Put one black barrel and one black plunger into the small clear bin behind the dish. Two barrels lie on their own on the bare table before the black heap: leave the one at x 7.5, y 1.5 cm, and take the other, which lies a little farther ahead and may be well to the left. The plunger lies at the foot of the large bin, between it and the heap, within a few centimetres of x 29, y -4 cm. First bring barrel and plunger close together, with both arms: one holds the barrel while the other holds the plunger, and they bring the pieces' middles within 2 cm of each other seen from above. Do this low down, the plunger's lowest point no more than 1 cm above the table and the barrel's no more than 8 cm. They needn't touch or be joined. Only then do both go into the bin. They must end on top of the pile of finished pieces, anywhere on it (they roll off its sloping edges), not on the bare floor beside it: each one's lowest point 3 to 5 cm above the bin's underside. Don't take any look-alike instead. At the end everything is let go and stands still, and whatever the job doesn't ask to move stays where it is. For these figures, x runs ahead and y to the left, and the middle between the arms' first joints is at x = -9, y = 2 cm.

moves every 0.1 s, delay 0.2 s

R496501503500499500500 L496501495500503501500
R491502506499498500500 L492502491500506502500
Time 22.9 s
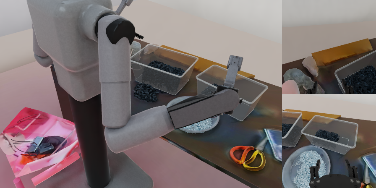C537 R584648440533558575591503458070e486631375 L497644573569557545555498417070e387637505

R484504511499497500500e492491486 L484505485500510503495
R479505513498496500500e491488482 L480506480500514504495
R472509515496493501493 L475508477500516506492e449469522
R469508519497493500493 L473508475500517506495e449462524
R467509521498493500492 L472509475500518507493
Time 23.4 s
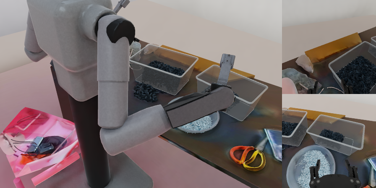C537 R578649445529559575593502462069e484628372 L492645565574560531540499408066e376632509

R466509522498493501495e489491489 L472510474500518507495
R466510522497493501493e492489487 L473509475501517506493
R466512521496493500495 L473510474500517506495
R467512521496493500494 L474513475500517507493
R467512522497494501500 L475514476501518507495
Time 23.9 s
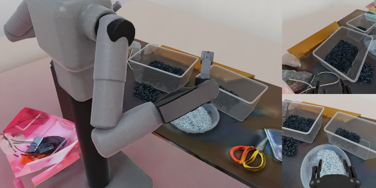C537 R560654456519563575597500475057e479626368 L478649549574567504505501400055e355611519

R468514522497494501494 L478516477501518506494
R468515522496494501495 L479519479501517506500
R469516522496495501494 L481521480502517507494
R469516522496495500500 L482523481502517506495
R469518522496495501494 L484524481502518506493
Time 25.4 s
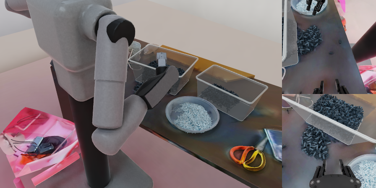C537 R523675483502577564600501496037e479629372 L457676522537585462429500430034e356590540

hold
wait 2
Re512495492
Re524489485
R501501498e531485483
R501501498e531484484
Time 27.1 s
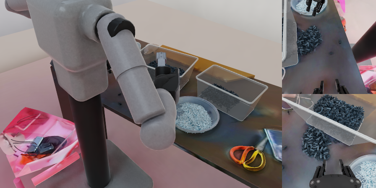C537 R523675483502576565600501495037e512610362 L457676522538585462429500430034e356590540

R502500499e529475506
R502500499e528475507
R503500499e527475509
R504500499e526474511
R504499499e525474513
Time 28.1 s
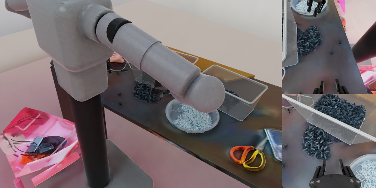C537 R522676483502577564600501496037e536588370 L457676522538585462429500430034e356590540

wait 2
R501501502500503500500 L503501496
R501502505500506500500 L506503493501499500500
R499503510500509500500 L510504486
R498504513500512500500 L513505482500499500500
R497504516501514501500 L517507476500498501500
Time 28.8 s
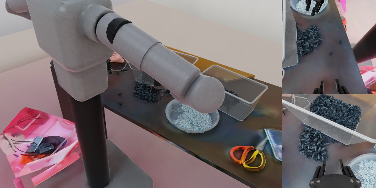C537 R524676484507577564599499489037e537591371 L458677520537585463430500429034e356593539

R496504518501516501500 L520509473
R498505518501517501500 L522508470499498500500
R496505519501516502500 L522508472
R497505517501515501500 L520506475500499499500
R497504516501514501500 L517506479500498500500
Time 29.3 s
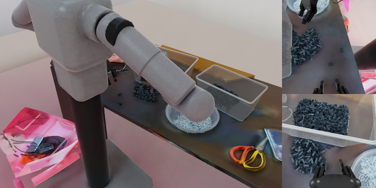C537 R525679491525577559592499461037e535604379 L466682509537586466432500426034e361607534

R497504512500511501500 L512505483
R498502510500508501500 L510503487
R498501506501504501500 L505502494
R498500503 L502500498
hold
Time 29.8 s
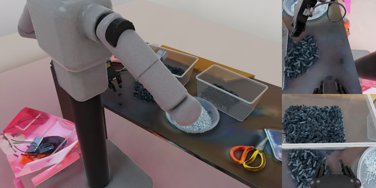C537 R525680497536577553582500443037e531617388 L472685501538586466434499425034e367616530

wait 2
R503505506 L502502499501499500500
R506509512501501499500 L503505499501498500500
R509512516 L503508496500497500495
R508515518501501499500 L503511495500496500495
R507515513 L502511494499496500500
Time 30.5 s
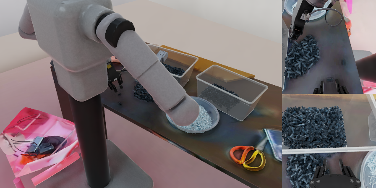C537 R527684501537576554582500443037e530619391 L474686501539587469436501423033e367618529

R504514508 L501509495499497501500
R504511506 L500507497
R504508506 L500506498
R504505506 L500505499
R503504506 L500504499
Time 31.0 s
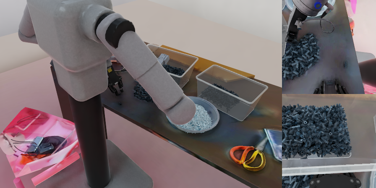C537 R530690505538575554581500442037e529622395 L474690500540587470439500421030e368620526

R502504503 L500504499
R500504500 L500505499
R500503500500500500494 L500503498500500500494
R500503499500500500494 L499503499500500500494
R500502499499500501488 L498503500500500500488
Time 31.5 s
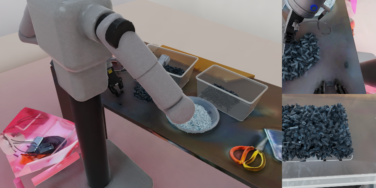C537 R531691507538575554582500442035e528622397 L475691499540586470439500421028e368620526

R499502499499500501488 L498503501500499501488
R499502499499500500488 L498503502500499501488
R499502499500500500488 L499502501500500501491
R499502499500500500488 L499502501500500501494
R499502499499500500494 L499503501500500500494
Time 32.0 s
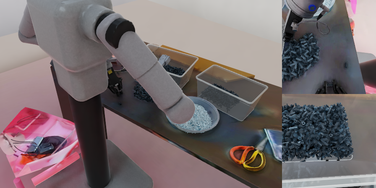C537 R531691507538575554581500442023e528622397 L475692499540586469439500421017e368621526

R500502498499500500494 L499503501500500500504
R500502498499500500494 L498503501
R498495496499500501504 L498497501
R496487494499499501500 L498492501
R494480486499495501500 L499483500
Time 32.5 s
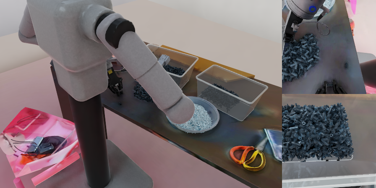C537 R530691507538575554581500442023e529622396 L475692499540586469439500421017e368620526

R491479478498491501500 L500478500
R492482477497491501500 L501480500
R493485481497492501500 L501484501
R497491490499496500500 L501491500
R501497497 L501496500
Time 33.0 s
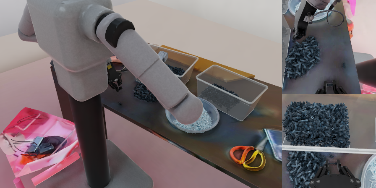C537 R525683498529579555588501453023e532615389 L474683499540586469439500421017e367619527

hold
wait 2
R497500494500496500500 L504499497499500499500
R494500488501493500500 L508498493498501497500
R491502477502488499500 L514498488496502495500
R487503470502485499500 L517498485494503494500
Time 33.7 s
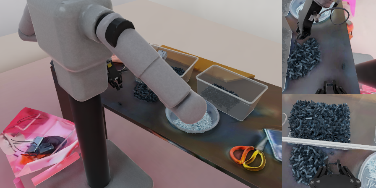C537 R524681496526578557590501457023e534611385 L475682499541586469439500421017e368619527

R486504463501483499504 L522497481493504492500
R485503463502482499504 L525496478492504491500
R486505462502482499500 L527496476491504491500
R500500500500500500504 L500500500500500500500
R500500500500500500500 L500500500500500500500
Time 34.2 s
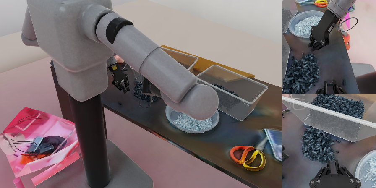C537 R517682483509573568599501486013e535596372 L486680490549575456434500425017e371624525

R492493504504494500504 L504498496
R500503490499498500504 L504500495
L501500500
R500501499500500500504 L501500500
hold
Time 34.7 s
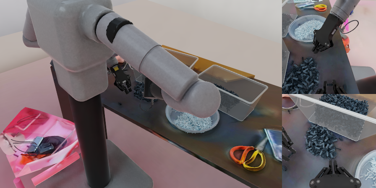C537 R516682482506572569599501490003e535593370 L487680489550574455434500425017e372625524

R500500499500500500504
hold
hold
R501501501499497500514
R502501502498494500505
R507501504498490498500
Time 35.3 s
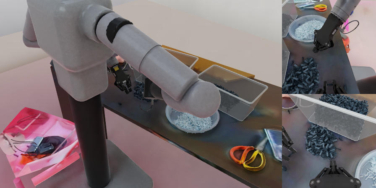C537 R515682481504573568600502491003e535592371 L487680489550574455434500425017e372625524

R509500506498486498500
R512501507498484497506
R514500509498483497507
R512501509497483498507
R512500511498483497505
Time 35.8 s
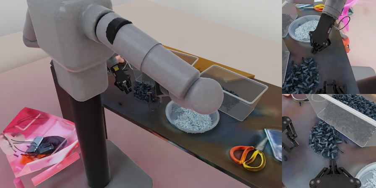C537 R516683483490576565599500515003e537592372 L487680488550574455434500425017e372625524

R512500511498483497505
R511500510497483498500
R511500511497483498505
R511500511498483498500
R510500511498482498505
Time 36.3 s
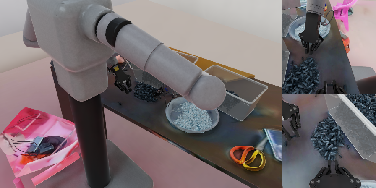C537 R521684486471580552587500549011e541594380 L487680488550574455434500425017e372625524

R510501510498482498500
R510500511498484498500
R509500510498485498500
R507499509499488499500
R505500507499492499500
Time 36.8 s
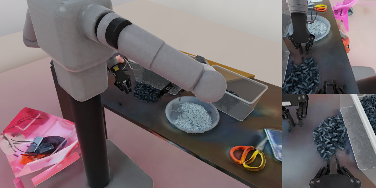C537 R524685489460583538569500572016e545597390 L487680488550574455434500425017e372625524

R503500504499496499500
R501499503
hold
hold
hold
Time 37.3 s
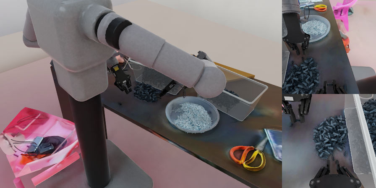C537 R526685491457584533562501579016e546598397 L487680488550574455434500425017e372625524

hold
R497505503
R495511506500499500500
R494513506
R495512505
R497510503
R498508501
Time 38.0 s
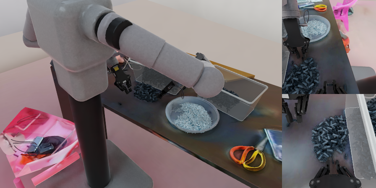C537 R524689493457584532561501579016e546599399 L487680488550574455434500425017e372625524

R499508500
R499508500
R499505500500499500494
R500504499500500500494
R500504497500500500492
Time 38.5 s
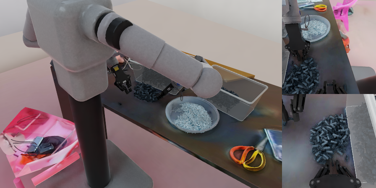C537 R524692495456584533560500580014e546601400 L487680488550574455434500425017e372625524

R499503497499500500494
R500503497499500500495
R500502498
R500503498
R500503498
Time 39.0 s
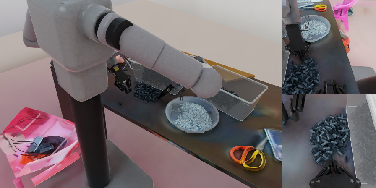C537 R523692495456584533560500580004e546601401 L487680488550574455434500425017e372625524

R500503498499501500504
R500503498
R500497497
R501490497
R504482493
R507478490
R508480489
R507484490
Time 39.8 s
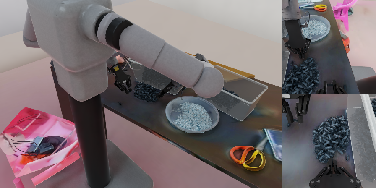C537 R524688492456584532560501580004e546599398 L487680488550574455434500425017e372625524

R504491495
R502496498
hold
hold
hold
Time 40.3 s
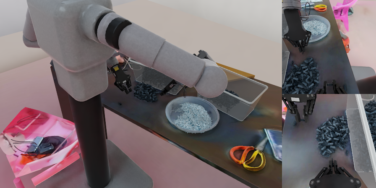C537 R525683489456584532561501580004e546596394 L487680488550574455434500425017e373625524

R498499497501503500500 L502500498499500499500
R496500494501506501500 L504500496
R491502487502512502500 L506500495498501498500
R488502484503516502500 L508499493498502497500
R484503478502517502500 L510499492497502497500
R484503478502518503500 L512498490496502496500
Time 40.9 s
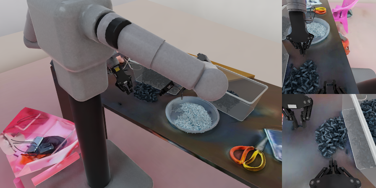C537 R524683487460582541571499571004e545594387 L489680487552571453433500426017e374626523

R483503477502518503500 L515499488496502495500
R483503476502518503500 L517499485495502495500
R482503477502517503500 L518499485495502495500
R483505477501516503500 L517500486496502496500
R483508481500513502500 L516500486496502497500
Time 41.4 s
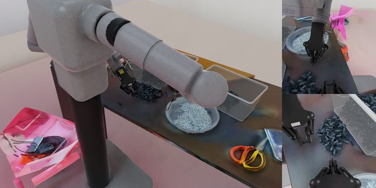C537 R517683478474578557590498544004e539588373 L496679480555563445430500429017e378630520

R484511485500510501500 L516500485496502497500
R484513488500509501500 L515501486497501497500
R485514488499510501500 L514501487498501497500
R487514492499506502500 L512501489498501498500
R490513496 L511501491498501498500
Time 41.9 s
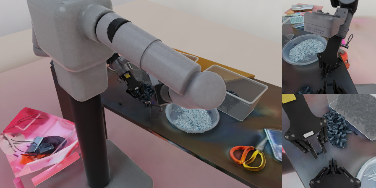C537 R512687471487577563597499522004e536586369 L504679473557556440427500431017e385634517

R497509498 L509501493
R499504499 L506501495
L503501498
hold
hold
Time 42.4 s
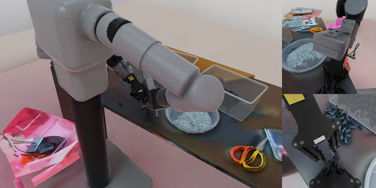C537 R509691470487577563598500519004e536587369 L509679469557553438426500432017e389636515

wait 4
R501493494
R502486487
R512476483499502500500
R521469482497502499500
R538468496496503498500
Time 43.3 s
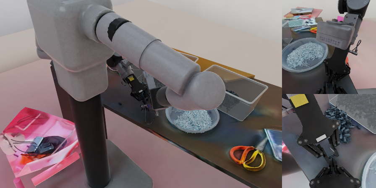C537 R510686466487577562598502518004e535582366 L509679469558553438427500432017e389636515

R548470507495505498500
R554469515495505497500 L500501500501501501500
R553469515495505498500 L500503500503502503500
R555470516496507498500 L500505500507504505500
R555471516497508497500 L500505500510505506500
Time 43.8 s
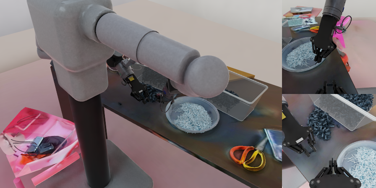C537 R528674466492583555599502512004e534573363 L509680469556555438426500432017e390636516

R554472517498509498500 L501504499511505507500
R554474517498510499500 L501506498512506509500
R554475517498512499500 L501506498512506509500
R554476517499513499500 L502506499512506508500
R555477517500515499500 L501506500511506508500
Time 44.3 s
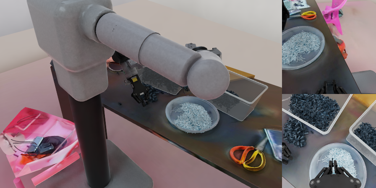C537 R555662472501587549600501495004e536576367 L508685470542574447421501439017e400636520

R555479517500517499500 L501505500510505507500
R554479517500516499500 L501506500507504504500
R553479517501516500500 L501507499504503503500
R553488518500517500500 L500510500
R553499518499517500500 L500510499
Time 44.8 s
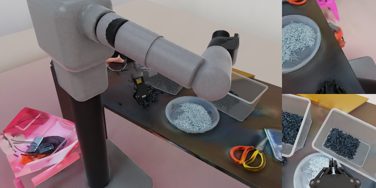C537 R584652480517588544593500464004e543584378 L508689470528586458416500446017e412635524

R537522517498513502500 L499506499
R524540514497510503500e509512533 L498502498
R512551511497507503500e507510529 L499500499499500500514
R509550508496505502500 L499500499499500500511e500498505
R505540505497504502500 L500500499499500500507e501498505
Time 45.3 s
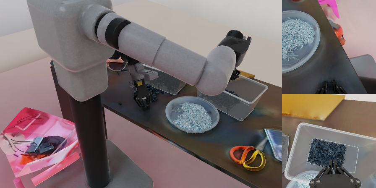C537 R602665486524591535583500444004e548592393 L508691470527587458416500446019e413634524

R501531504498503502500
R501521502
R500515501
R499512500
R499512500e502498503
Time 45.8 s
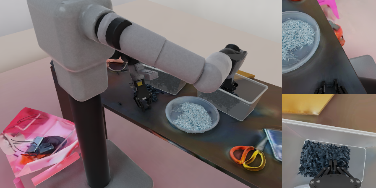C537 R604679488523592531580500441004e548596402 L508691470527586457416500446027e413634525

R499508500e502496502
hold
R500498501
hold
hold
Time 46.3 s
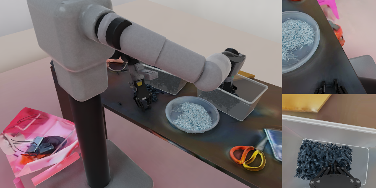C537 R604682488523592531580500441004e548596403 L508691470527586457416500446027e413634525

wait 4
R501499500500500500514 L499491501
R501499500500500500514 L498481502
R500500500500500500510 L492475509500499499500
L486474517499498498500
L473481529497495497500
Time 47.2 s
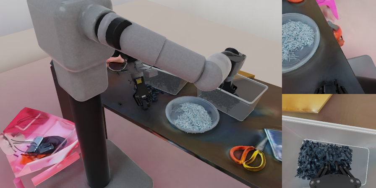C537 R604682488523592531580500441016e548596402 L507687470527586457416500446027e411633527

L464488536495494496500
R500491500 L458493541495493497500
R500482500 L458492542496493497500e436472512
R500468500501498499500 L458492542496493497500e439465511
R499460499501497499500e504479486 L457492542496494497500
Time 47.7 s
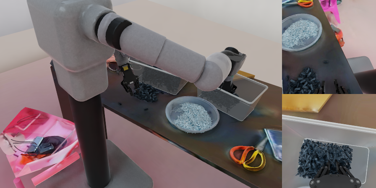C537 R603679488523592531580500441017e549594401 L490677488537580453421501438027e386624534

R498450496502496499500e504473482 L459494540497494498500
R497443494502494498500 L461495538497494498500
R485447491503490498500 L469496529498495499500
R474453490503487498500 L476499522499497500500
R461477486502485498500 L487499510
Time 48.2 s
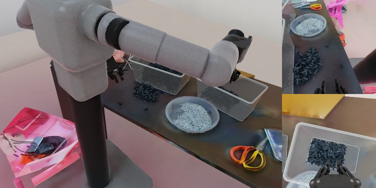C537 R600658486521591535585501448017e549585393 L474673505546574452428501431027e364607537

R452497486503484498500 L494502505
R445514483502483500500
R445519482501484501500
R445520483501484501500
R445519484502484500500
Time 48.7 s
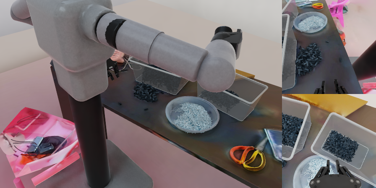C537 R579652480512589545596500473017e544578377 L469673509547574452429500430027e359600538

R445521485501484500500
R445523486500483501500
R445524488500483501500
R445524489500483501500
R445526492500482502507
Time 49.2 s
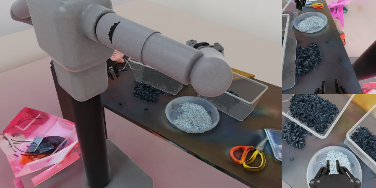C537 R552662474499587549600499503017e538575368 L469673509547574452429500430027e359600538

R446527493500482502507
R445529495500482502508
R444529497499482502500
R447528497499482501506
R450525498500483501500
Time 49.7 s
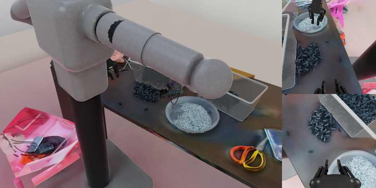C537 R524676470482587546593499537026e538578370 L469673509547574452429500430027e359600538

R461519498500487502500
R470514499499491502500
R486508499499495501500
R494503500
hold
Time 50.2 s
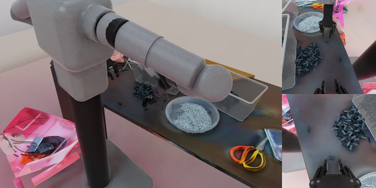C537 R507684470472587541583501555030e541585375 L469673509547574452429500430027e359600538

hold
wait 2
R499508502
R498515505
R498516504
R498514503
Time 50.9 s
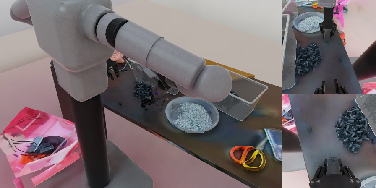C537 R507687471472587541583501556030e542586377 L469673509547574452429500430027e359600538

R499511501
R499509500
R499505500500501500494
R500503499500501500494
R500502497499500500488
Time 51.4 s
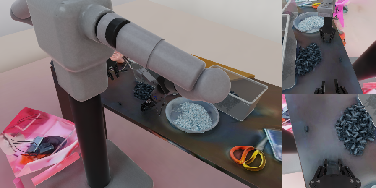C537 R507692472472586542583500556028e542589379 L469673509547574452429500430027e359600538

R499502497499500500488
R499502497499500500488
R499502498500500500491
R500502499500500500494
R500502498499500500494
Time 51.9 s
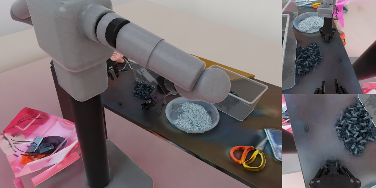C537 R507692472472587541583500556017e542590379 L469673509547574452429500430027e359600538

R500496498499501500504
R500491498
R501483500
R501478501
R501480501
